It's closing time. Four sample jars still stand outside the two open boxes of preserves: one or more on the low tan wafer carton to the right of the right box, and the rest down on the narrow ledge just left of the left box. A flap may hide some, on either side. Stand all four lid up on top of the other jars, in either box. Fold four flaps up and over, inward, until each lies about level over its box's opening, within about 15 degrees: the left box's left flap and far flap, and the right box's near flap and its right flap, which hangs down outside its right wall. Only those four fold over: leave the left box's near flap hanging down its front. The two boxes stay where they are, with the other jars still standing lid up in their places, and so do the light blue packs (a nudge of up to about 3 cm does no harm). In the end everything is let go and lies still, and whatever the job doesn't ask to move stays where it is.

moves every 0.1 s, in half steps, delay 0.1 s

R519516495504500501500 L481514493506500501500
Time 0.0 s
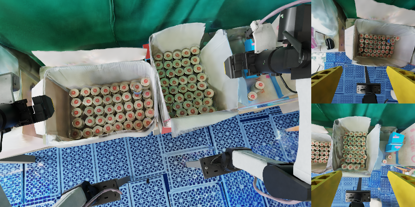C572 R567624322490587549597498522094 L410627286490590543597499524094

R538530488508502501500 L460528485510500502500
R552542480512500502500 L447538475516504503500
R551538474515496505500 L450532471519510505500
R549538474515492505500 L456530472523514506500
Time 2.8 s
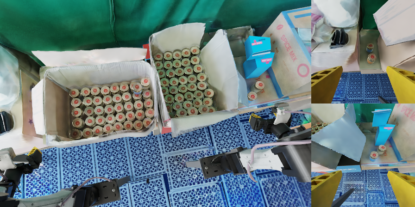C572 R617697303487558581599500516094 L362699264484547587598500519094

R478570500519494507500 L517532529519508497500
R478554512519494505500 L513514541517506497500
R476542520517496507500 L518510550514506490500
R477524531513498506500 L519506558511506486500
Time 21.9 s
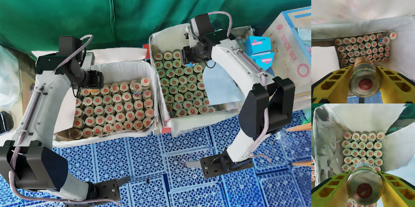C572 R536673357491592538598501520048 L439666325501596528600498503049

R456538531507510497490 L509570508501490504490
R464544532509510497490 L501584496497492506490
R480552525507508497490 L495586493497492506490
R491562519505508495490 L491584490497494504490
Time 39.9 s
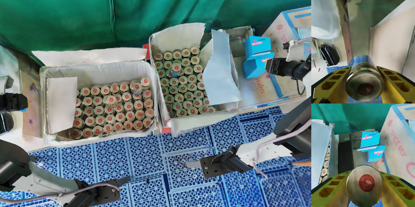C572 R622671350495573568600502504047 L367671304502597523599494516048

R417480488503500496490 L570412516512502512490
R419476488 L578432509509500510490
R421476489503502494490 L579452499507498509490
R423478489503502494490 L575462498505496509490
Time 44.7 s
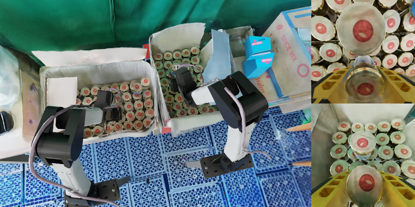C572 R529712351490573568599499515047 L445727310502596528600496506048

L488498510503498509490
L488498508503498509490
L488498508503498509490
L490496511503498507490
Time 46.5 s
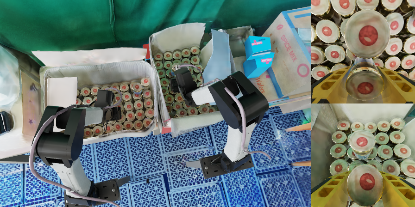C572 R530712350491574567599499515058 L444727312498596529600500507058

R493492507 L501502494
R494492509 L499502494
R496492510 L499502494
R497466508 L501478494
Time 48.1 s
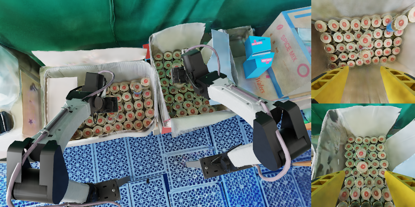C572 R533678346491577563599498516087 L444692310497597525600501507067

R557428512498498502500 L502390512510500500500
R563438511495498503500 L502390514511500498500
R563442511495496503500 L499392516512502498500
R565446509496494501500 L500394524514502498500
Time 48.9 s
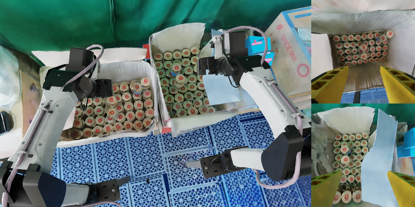C572 R559664344494585552599499512093 L445662318498594534600499507067

R567450509496492501500 L491448567518506503500
R567454511496492499500 L488466571518506503500
R567462511494492499500 L487470577520504503500
R555476513492492499500 L486468581522504504500
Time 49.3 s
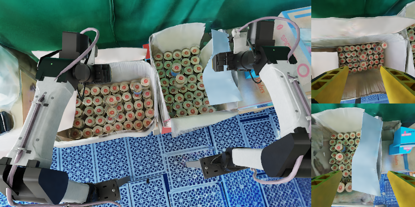C572 R572657343495587549599499512093 L445652329499589545600499505067

R544486514492492501500 L486468583522506504500
R524492516496492501500 L484472583520506503500
R510496516500494502500 L482476582518506503500
R500500514 L484482584516506503500
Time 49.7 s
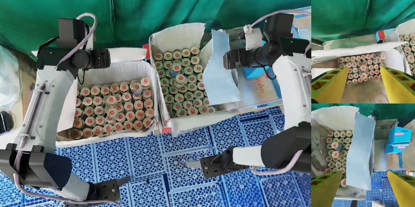C572 R579654343494589545599499514093 L443647343499583556600499504067

R500502514 L483488586514504502500
R502502512 L484502584510504502500
R502502512 L482512584506504501500
R502502511 L482534572
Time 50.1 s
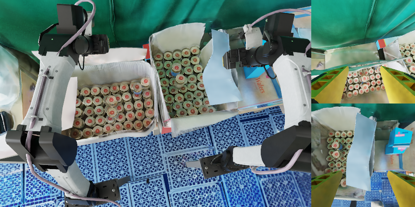C572 R579654344493589546599499516093 L441646358498578562600500503067

R501500506 L482552558
L488566524496506499500
L490570498496506499500
L497560455486504498500
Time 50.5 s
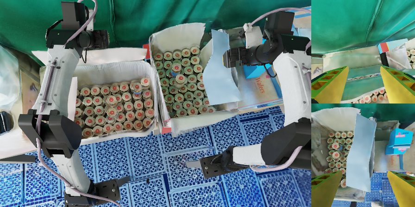C572 R579654345493589545599500516093 L439654367497577564600501503067

L503542419478504498500
L505500408480504497500
L510478406482504497500
L511488413482504497500
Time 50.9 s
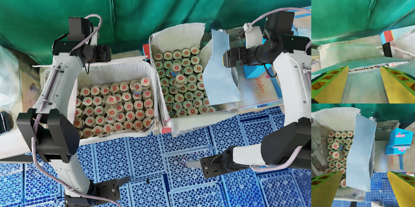C572 R579654345493589545599500516093 L439666356497586551600501503067

L512508419482502497500
L508514441487502496500
L509518449490502496500
L510514455495502495500
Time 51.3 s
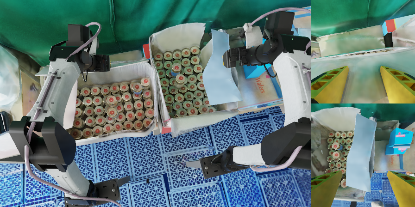C572 R579654345493589545599500516093 L439669346497590543600502503067

L509510459
L510504467499502496500
L511500471
L510498477
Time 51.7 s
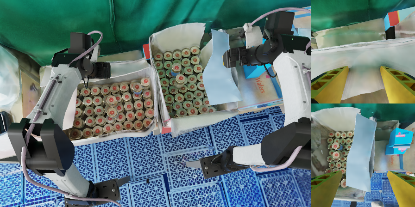C572 R579654345493589545599500516093 L438674341497592539600502503067

L510498479503502494500
L510496479505502495500
L512496480503502494500
L510496479
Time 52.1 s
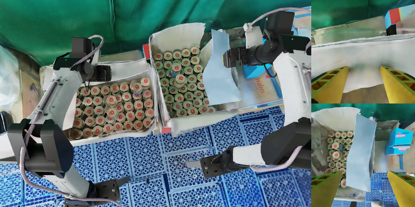C572 R579654345493589545599500516093 L438676339497592539600502503067

L509496481
L511496482
L511496482
L511496482
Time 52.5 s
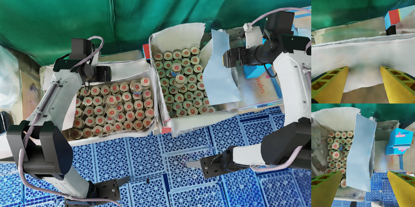C572 R579654345493589545599500516093 L438676339497591541600502503067

L511496482
L511496482
L509496485
L508498491
L505498495
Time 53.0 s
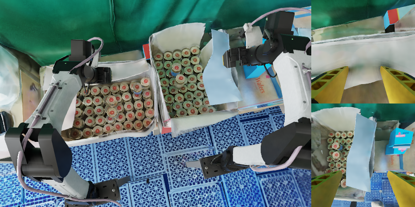C572 R579654345493589545599500516093 L439676338499591540600500502067

L503498496
hold
hold
hold
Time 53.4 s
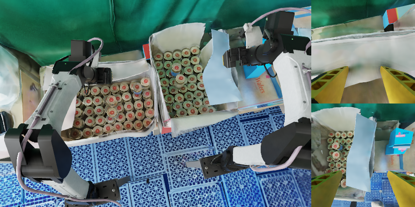C572 R579654345493589545599500516093 L440676337500592540600500502067

hold
L505462497502502500500
L507426493
L523420482510510500476
L536422482523518496476
L547450463523524496488
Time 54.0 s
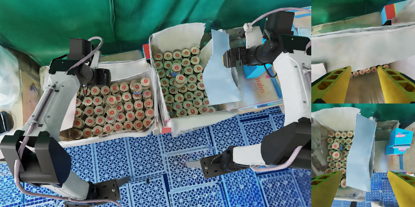C572 R579654345493589545599500516093 L442669332501592538600499499050

L549484447517528497500
L550506444511530498500
L550510442511530498500
L550504446513530496500
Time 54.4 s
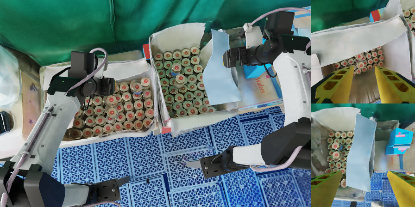C572 R579654345493589545599500516093 L451666322510588546599495487044

L552502444515530496500
L552502446515530496500
L552504444514530498500
L552504444512530498500
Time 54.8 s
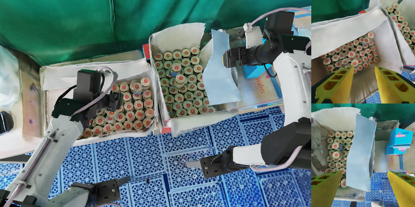C572 R579654345493589545599500516093 L460666311520585549596493472044

L552504446514530498500
L552504446515528496500
L550506446515528496500
L550506444512528498500
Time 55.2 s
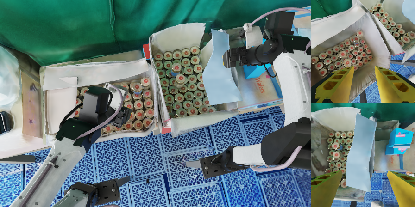C572 R579654345493589545599500516093 L469667299531580551590493457044

L550506446512528498500
L552506446514528498500
L552506446515526496500
L550506446514526498500
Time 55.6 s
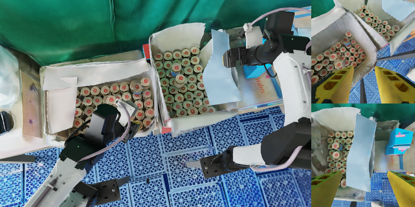C572 R579654345493589545599500516093 L478668288541576551582493443044

L547506447512524498500
L545506449512520498500
L540506456512516498500
L525506474510508500500
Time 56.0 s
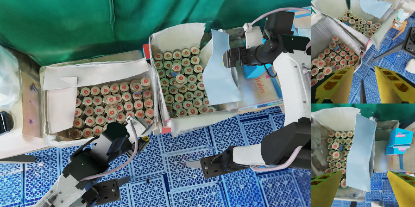C572 R579654345493589545599500516093 L488669276554571546570494429044

L519506485510504502500
L516506489510502502500
L516504489510502502500
L511504494508500501500
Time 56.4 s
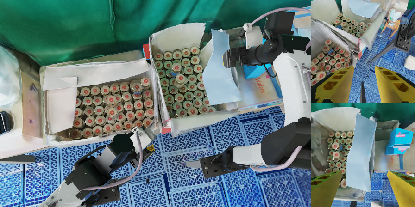C572 R579654345493589545599500516093 L493670269558568544563495423044

L508502499508498501500
L508502503508498501500
L508502503508498503500
L506502503506498503500
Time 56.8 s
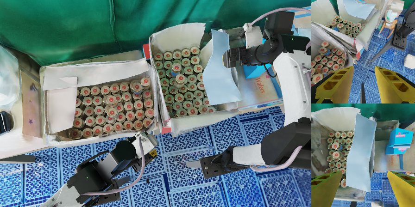C572 R579654345493589545599500516093 L495670266561567543560496420044

L506502503506498501500
L506500503508498501500
L505500507506496501500
L500500512506494503500
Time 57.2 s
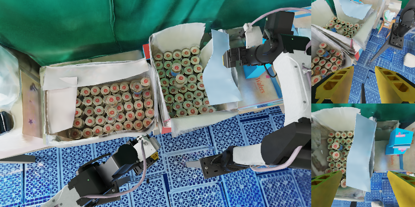C572 R579654345493589545599500516093 L497670264562566542558497419044

L497500516506492503500
L497500516506494503500
L497500516504494503500
L497500516504494503500
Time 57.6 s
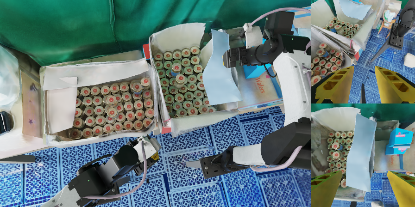C572 R579654345493589545599500516093 L497670264562566543558497419044

L498502514504494503500
L498502512
L499502508
hold
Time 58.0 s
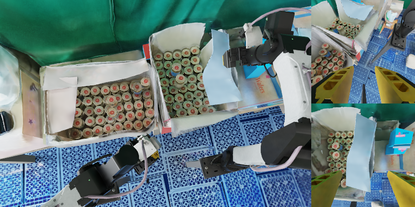C572 R579654345493589545599500516093 L497670265561566545560499420044

hold
hold
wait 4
L512522502500504498500
L522546504503508496500
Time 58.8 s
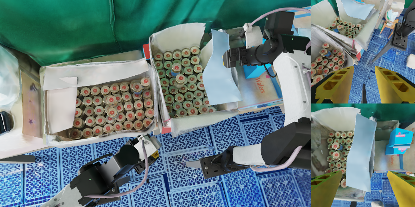C572 R579654345493589545599500516093 L497670266561565546560500420044

L521576497498510500500
L516594490495512505500
L518588489497514506500
L516582487497514504500
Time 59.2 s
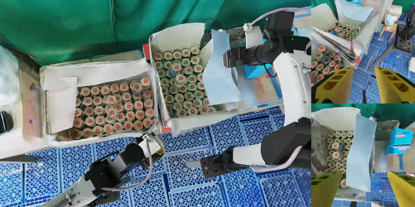C572 R579654345493589545599500516093 L502678269564560547560500420044

L515580484497514504500
L515578482495516505500
L515576482495516505500
L515574480497516504500
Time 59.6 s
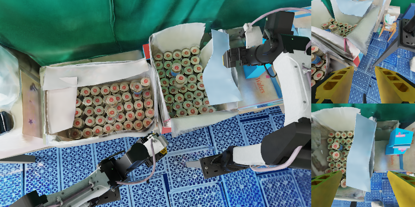C572 R579654345493589545599500516093 L506689270567558546557500418044

L515574480497516504500
L514576478495516505500
L515576480495516505500
L517574483497516506500
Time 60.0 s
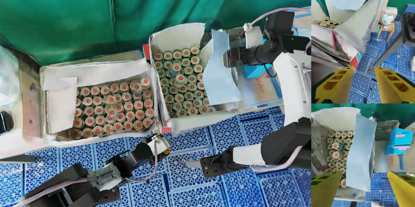C572 R579654345493589545599500516093 L510698271570556545554500416044

L524572488497516504500
L535564498498516502500
L552546515500514500500
L560532526500514500500
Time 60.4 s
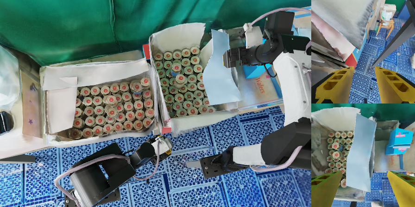C572 R579654345493589545599500516093 L513710272570558541551499414044

L562506529500512498500
L557490526500510500500
L538466504500508500500
L526440490502508498500
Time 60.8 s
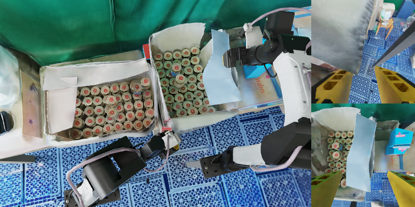C572 R579654345493589545599500516093 L521713277570560539549499413044

L523410484505506495500
L525394484506504491500
L518396487505498493500
L522390491506496491500
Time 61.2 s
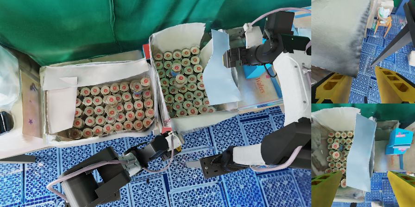C572 R579654345493589545599500516093 L522704273569563536547499412044

L528380505506490491500
L532374516506484489500
L536370537508480487460
L537366555509476485460
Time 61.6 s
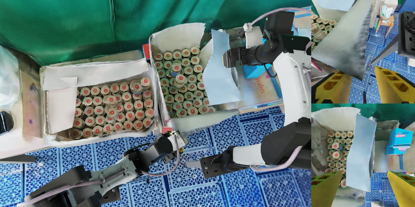C572 R579654345493589545599500516093 L521693273563567540553501415032

L544372564509484481480
L500500500500500500500
L500500500500500500500
hold
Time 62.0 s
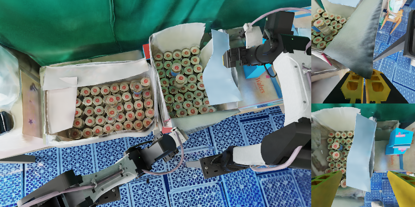C572 R579654345493589545599500516093 L520692274557571542557502418000

hold
hold
L502506502500498498500
L505510505503494492500
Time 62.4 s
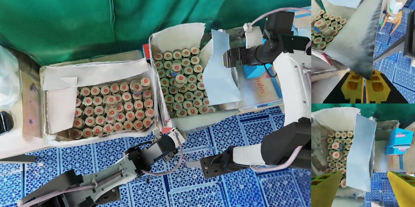C572 R579654345493589545599500516093 L520692274557571542558502418000

L505518505504492488500
L503524507504490488500
L504524511504488488500
L504524513506488491500
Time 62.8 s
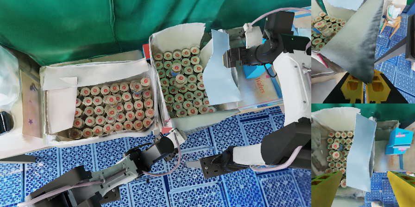C572 R579654345493589545599500516093 L521694275560566545559500419000

L509518520506486491500
L514510525508486491500
L511480520505488493500
L508452513503492496500
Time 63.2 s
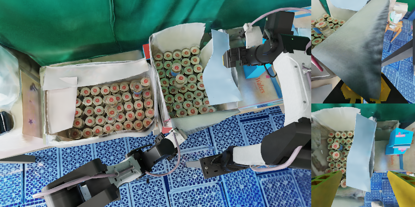C572 R579654345493589545599500516093 L523698277561562550563500423000

L510424514503494494500
L515398517506496489500
L520388528508498487500
L523386532509500485500
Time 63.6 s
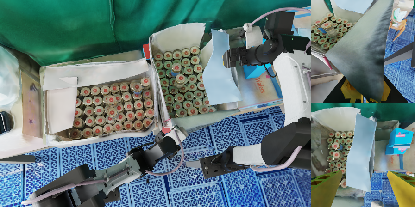C572 R579654345493589545599500516093 L521692278556565551566502425000

L527388545509502485500
L528390553509506485500
L522408563504508488500
L515428567501508494500
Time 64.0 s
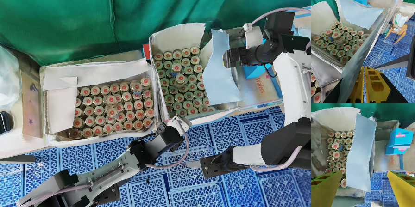C572 R579654345493589545599500516093 L523680286556563553568501427000

L512454571495508503500
L512480573490510511500
L509514566483510517500
L509524554483510517500
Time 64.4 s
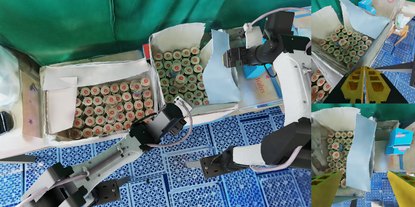C572 R579654345493589545599500516093 L524674299553568550569500427000

L512516537488510512500
L512514526490510509500
L509516522491508507500
L507520521491506507500
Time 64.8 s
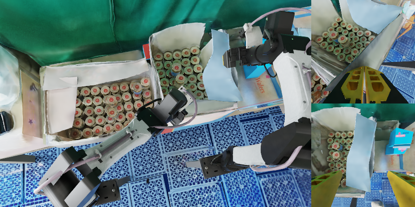C572 R579654345493589545599500516093 L524678305547577543568500426000

L503520517493506507500
L504516513495506505500
L504514513495506505500
L504514513493506505500
